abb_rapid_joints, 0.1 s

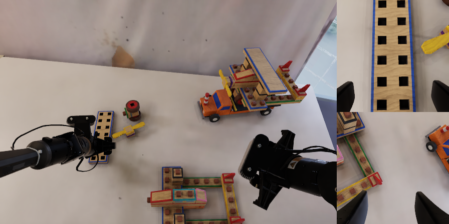R joints 11 61 -52 18 56 -72, 249 -200 248, 48 31 -82, 86 -34 37, 49. L joints -15 92 -38 43 16 -64, 334 256 70, 50 9 -86, 17 -99 -1, 85. Camera 2 -36 733, 60 8 -79, 13 -99 0
T_ROB_R: MoveAbsJ [11.2,60.8,-52.4,18.4,56.0,-71.8], vmax, fine, tool0;
T_ROB_R: g_MoveTo 48.7;
T_ROB_L: MoveAbsJ [-15.2,91.8,-38.0,43.1,16.4,-64.0], vmax, fine, tool0;
T_ROB_L: g_MoveTo 84.8;

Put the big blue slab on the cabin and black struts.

T_ROB_R: g_MoveTo 49.7;
T_ROB_L: MoveAbsJ [-14.7,93.0,-37.7,46.8,14.6,-67.8], vmax, fine, tool0;
T_ROB_L: g_MoveTo 85.2;
